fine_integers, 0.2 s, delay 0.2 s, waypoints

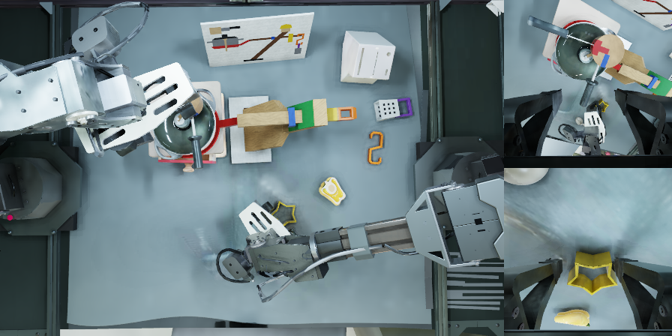R -81 -70 16, 16 -20 -97, 77 64 0, 56. L 91 120 305, 6 -15 -99, 46 -87 16, 60. Camera 0 2 848, 5 -1 -100, -1 -100 1
-8058,-6998,1555,12363,26315,-1620,5608,9097,11999,30485,28968,7176,382,6032

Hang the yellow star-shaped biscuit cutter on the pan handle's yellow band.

-7961,-6858,1298,12413,26300,-1624,5664,6016,13243,30544,29092,2320,1159,6140
